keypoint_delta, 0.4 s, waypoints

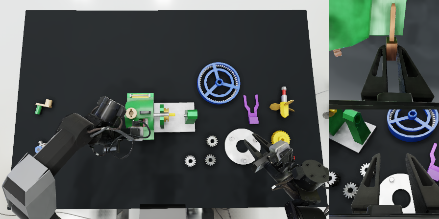R 262 668 -1, -47 48 74, 86 9 50, 29. L -152 737 12, 17 99 -2, 1 -2 -100, 12. Camera 853, 0 99 14, 100 0 0

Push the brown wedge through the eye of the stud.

R529477472580535527592525493 L501499501501501512501500488
